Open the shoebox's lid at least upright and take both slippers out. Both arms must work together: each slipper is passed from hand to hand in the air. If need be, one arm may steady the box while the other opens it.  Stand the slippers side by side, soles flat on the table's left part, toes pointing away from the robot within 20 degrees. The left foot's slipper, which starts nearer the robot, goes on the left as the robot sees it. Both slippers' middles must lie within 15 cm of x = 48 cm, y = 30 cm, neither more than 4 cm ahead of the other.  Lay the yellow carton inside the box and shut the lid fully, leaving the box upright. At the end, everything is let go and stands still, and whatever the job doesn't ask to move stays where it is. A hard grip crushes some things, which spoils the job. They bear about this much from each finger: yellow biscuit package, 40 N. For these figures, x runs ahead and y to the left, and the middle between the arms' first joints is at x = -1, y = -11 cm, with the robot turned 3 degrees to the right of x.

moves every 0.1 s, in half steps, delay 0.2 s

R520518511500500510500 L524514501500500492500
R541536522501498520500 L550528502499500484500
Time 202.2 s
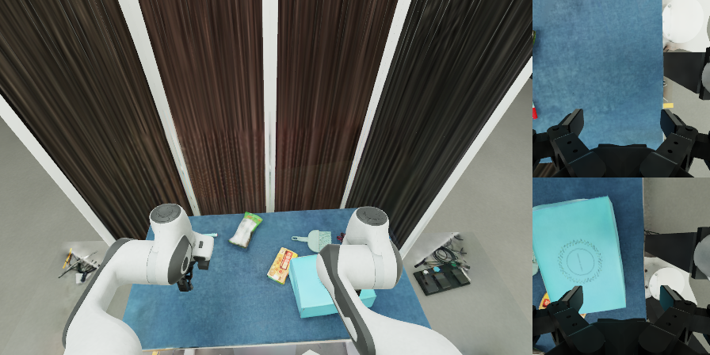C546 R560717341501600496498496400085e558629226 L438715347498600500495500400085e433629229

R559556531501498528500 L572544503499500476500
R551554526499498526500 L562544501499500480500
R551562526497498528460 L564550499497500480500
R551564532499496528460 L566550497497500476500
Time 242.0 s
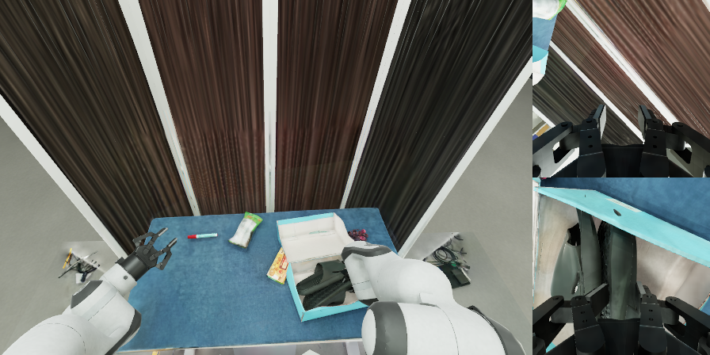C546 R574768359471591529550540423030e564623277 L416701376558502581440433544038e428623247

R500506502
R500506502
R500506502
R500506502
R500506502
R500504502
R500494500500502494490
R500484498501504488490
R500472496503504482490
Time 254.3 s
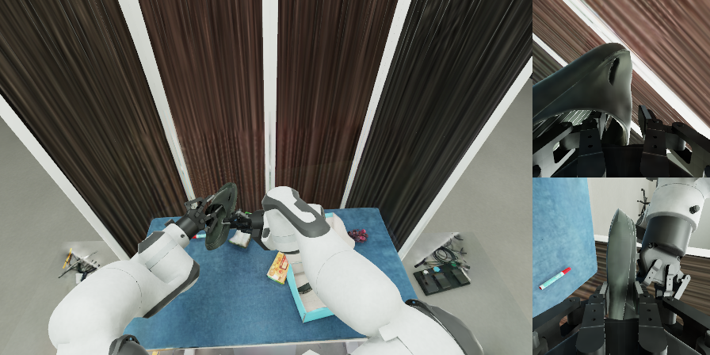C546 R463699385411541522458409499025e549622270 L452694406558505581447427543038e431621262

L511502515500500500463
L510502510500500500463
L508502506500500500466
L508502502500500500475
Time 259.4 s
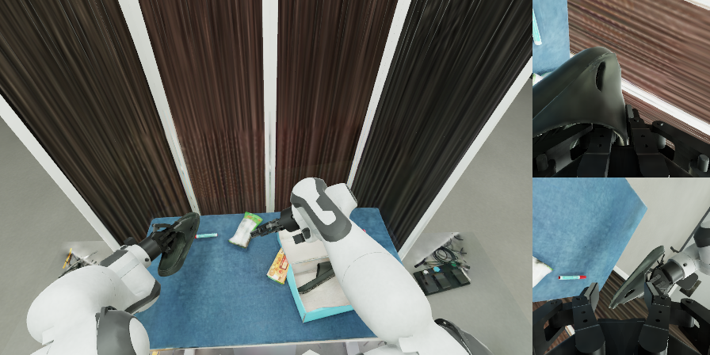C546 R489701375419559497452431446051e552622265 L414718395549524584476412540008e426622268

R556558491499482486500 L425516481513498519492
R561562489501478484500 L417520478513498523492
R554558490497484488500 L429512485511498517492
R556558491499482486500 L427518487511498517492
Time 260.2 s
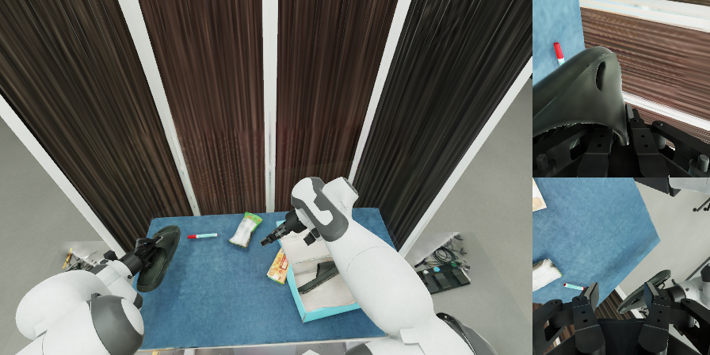C546 R497707373428568490457444429051e553622268 L397728387543530585491407537008e423622273

R563560487501478484500 L434544501509498512492
R563560485501478484500 L438546503509498512492
R567562485503476482500 L438558505510498510492
R569562483503474480500 L441568511510498508492
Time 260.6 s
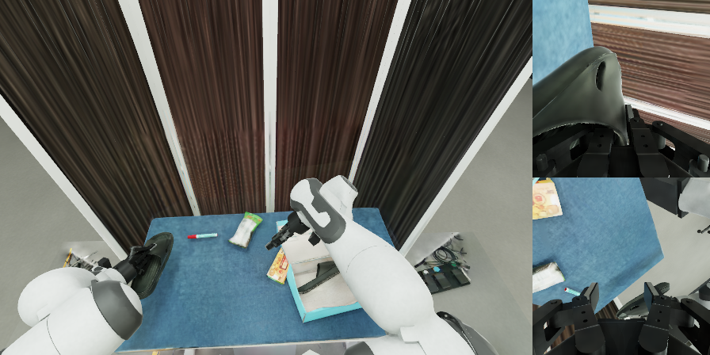C546 R501711372435574486463453420051e553622268 L388737384540532586498407536008e420624281

R567562483503478482500 L445564516510496506492
R567562483503476480500 L447572520510496504492
R571564483505476480500 L449576522510494502492
R569564483505478480500 L453570524510494502492
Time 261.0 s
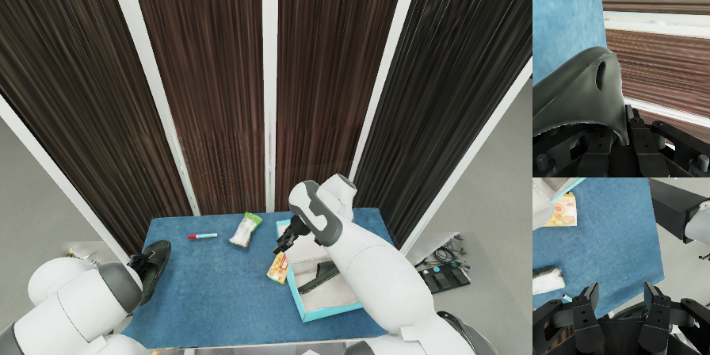C546 R506714371442580484471461413051e553622268 L385747382540534585501407536008e416627290

R569566481507478480500 L453576524510494502492
R571570481509478478500 L455580524512496503492
R569568481509480480500 L457574526512496503492
R575570477511476476500 L461550526510494500492
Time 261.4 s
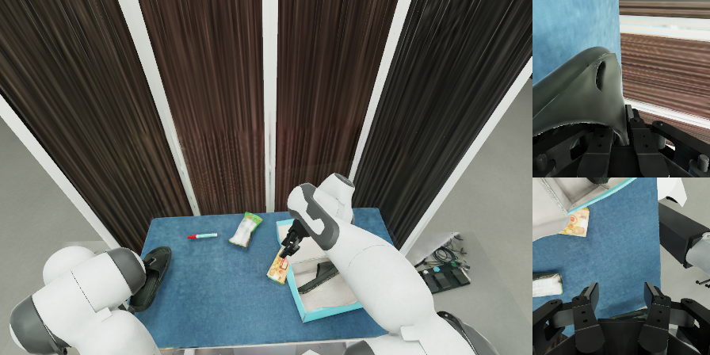C546 R512718369451585482484471406051e553622268 L382761381540534585502407536008e410635303

R579572472515472475500 L465524526510494500492
R583572470517468473500 L469500529512494503492
R584572466519466471500 L471484529512494503492
R584570464521464471500 L473480527512494503492
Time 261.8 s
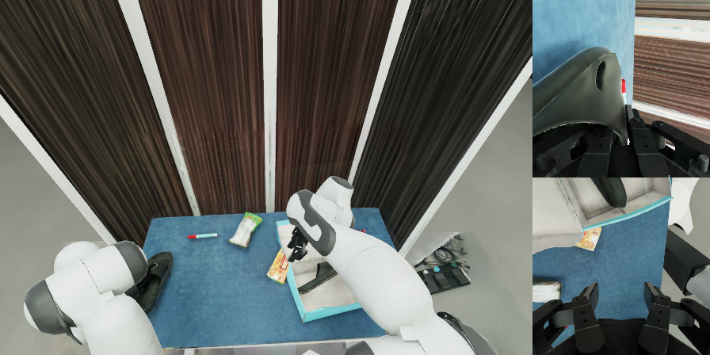C546 R518723369461590483497480402051e553622268 L380771381540534585502407537008e406642311

R582570462521464471500 L473480523512494503492
R580570460521464471500 L479484517510494502492
R580570460521464469500 L486492509506496500492
R580568460523464471500 L494498504
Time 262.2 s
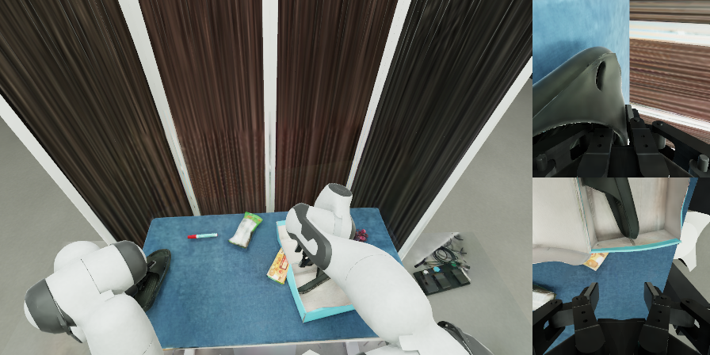C546 R527729367474596489516493402051e552622264 L378769383539532587502406534008e406642312

R578568457523464471500
R576574457521464473500 L502504500
R572578457519468475500
R558570461513476479500
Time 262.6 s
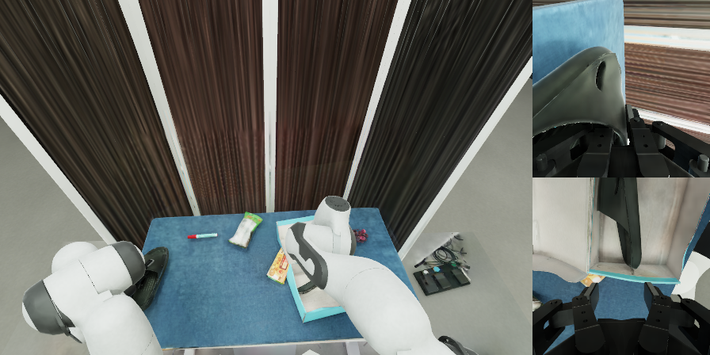C546 R535735365487599498536503407051e551622259 L376768384537530588502405532008e405643311

R544570466507488484500
R531564471502496490500
R525562475500500492500
R521560477498500494500
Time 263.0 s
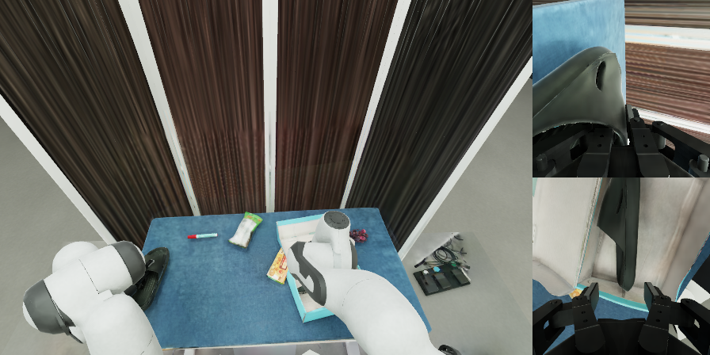C546 R540742363494600505548507412051e550622257 L376768384538530588501405532008e405643312

R519560479496502496500
R517558481494502496500
R517558481494502496500
R517558483494502496500
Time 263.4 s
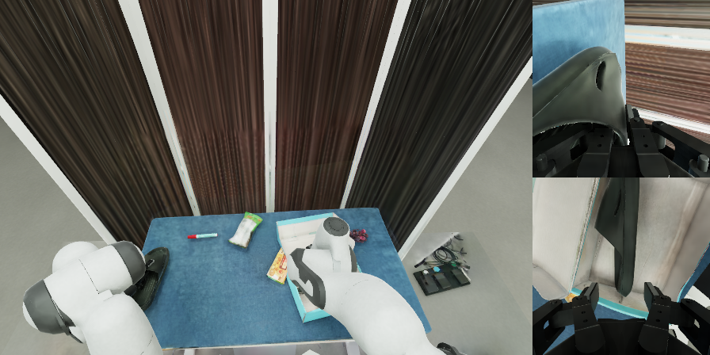C546 R542746362496600507550508414051e550622258 L376768384538530588501405532008e405643312

R517556481494504498500
R517550481494504498500
R517544481494504498500
R517538481494504496500
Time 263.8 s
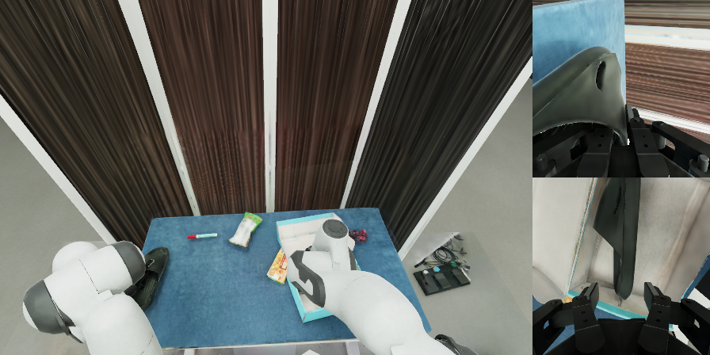C546 R542749363496600507550508414051e551622260 L376768384538530588501405532008e405643312

R517536481496504496500
R517536481496504496500
R517536481496504496500
R515532483494506498500
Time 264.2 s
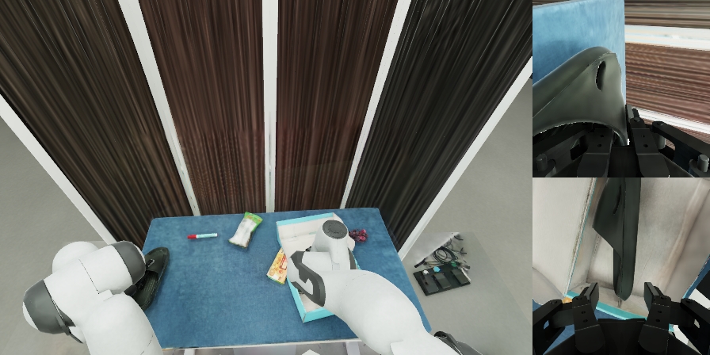C546 R542750362496600507550508414051e551622261 L376768384538530588501405532008e405643312

R513522489496506500500
R508510496
hold
R498496502
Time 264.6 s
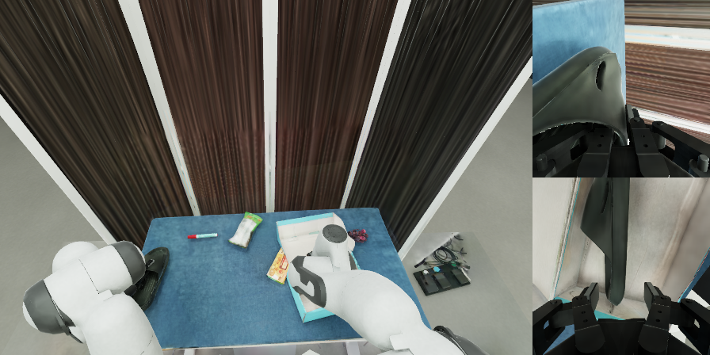C546 R544754360497600505549505413051e551622263 L376768384538530588501405532008e405643312

R494494502
R494496502
R498496502
R500496502
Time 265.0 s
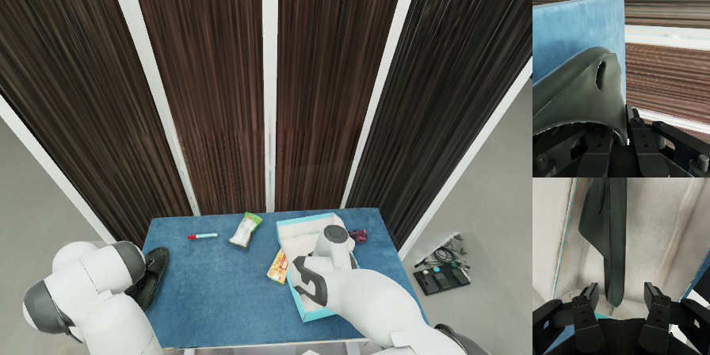C546 R544754360497600505548505413051e552622264 L376768384538530588501405532008e405643312

R502496502
R502496502
R500496500
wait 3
R500524502506500502500 L498510510
R498550504510502504500 L497520520
R496572504512502507500 L495530526
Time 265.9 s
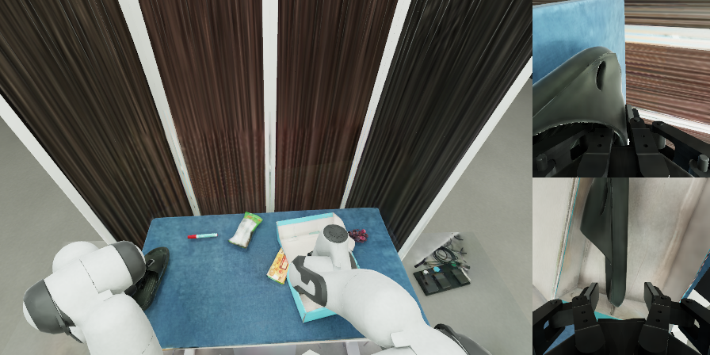C546 R544754361497600505548506413051e552622264 L376768384538530588502405532008e405643312

R494586502510504508500 L493540530
R492584502506504508500 L495542526
R492576504502502506500 L497542520
R494568506 L499532514
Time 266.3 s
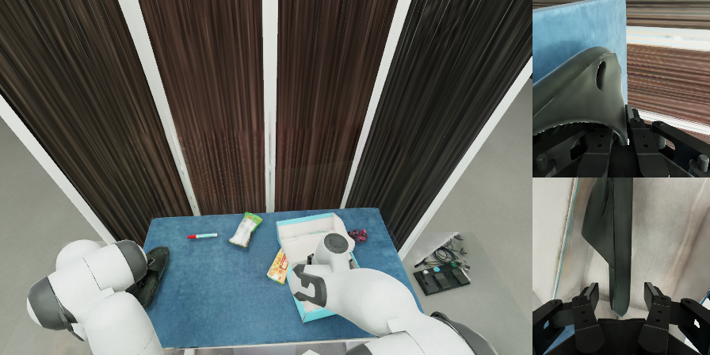C546 R544761362496599512547512413051e553622269 L376771386537530588502405532008e405645314

R494564506 L500522510
R496548506 L500512508500502502517
R498534506 L500506508496502504517
R500522506500502502460 L500502506492502506517
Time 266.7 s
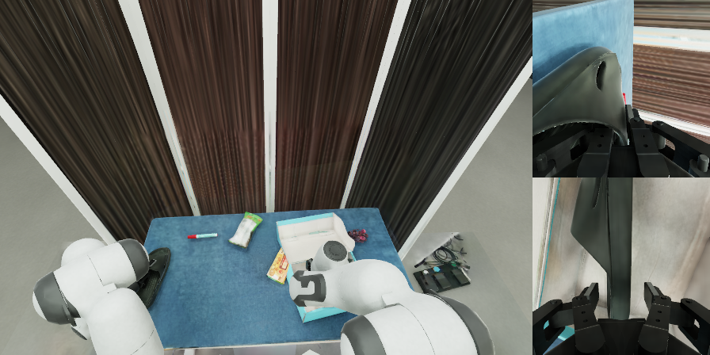C546 R543769362495599513547514413051e555623279 L376775387538531587502406533009e404648317

R500512508500502502460 L500502504488502505509
R502510506500502502460 L500504500488500505500
R502506504500502500461 L502502498490500504500
R502504502500500500471 L502500494492500502500
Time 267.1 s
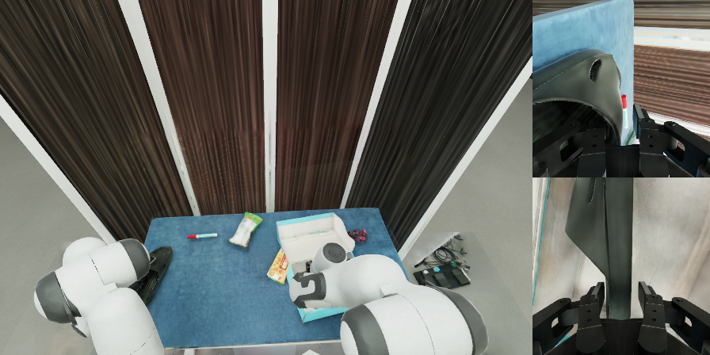C546 R542772362494599513547514413034e556624283 L375775389538533587504406534026e404648317

R502502500500500500480 L500500494492500500500
R502502500500500500485 L491494470492500500500
R502500500500500500485 L482484447494500500500
R509498488498492502485 L477476427
